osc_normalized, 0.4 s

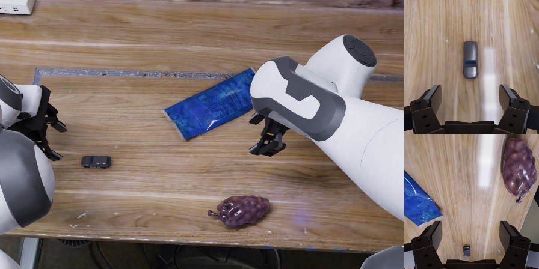R 478 -78 207, -1 42 -91, -100 0 1, 64. L 491 370 114, 0 -42 -91, -100 0 0, 64. Camera -17 18 1144, 46 2 -89, 4 -100 0

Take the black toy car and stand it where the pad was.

[0.006, 0.004, 0.001, 0.000, 0.000, 0.000, -0.49, 0.002, 0.001, 0.000, 0.000, 0.000, 0.000, -0.51]
